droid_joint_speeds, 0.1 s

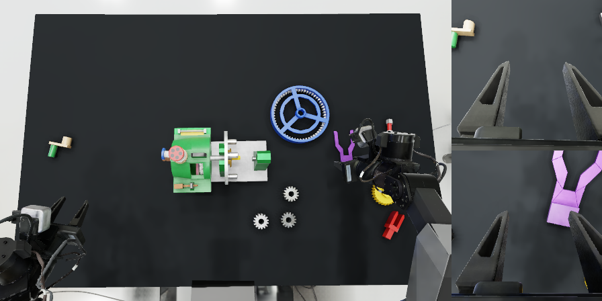R joints -4 94 -77 29 13 -13, 404 -315 70, 31 19 -93, 24 -96 -12, 52. L joints 24 51 -34 -3 -32 10, 297 341 190, 78 -12 -62, -15 -99 0, 46. Camera 325 3 853, 14 0 -99, 0 -100 0

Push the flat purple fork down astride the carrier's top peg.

[0.03, 0.17, -0.21, 0.23, -0.29, 0.27, 0.44, 0.00, 0.00, 0.00, 0.00, 0.00, 0.00, 0.51]
